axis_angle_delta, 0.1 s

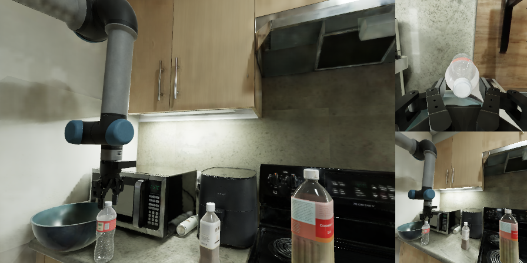R 526 71 200, 0 0 -100, -100 0 0, 51. Camera -27 -488 412, 93 37 8, 36 -93 3

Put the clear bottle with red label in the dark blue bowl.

rotation: -0.30 0.95 -0.05 0.2; gripper: 1.1
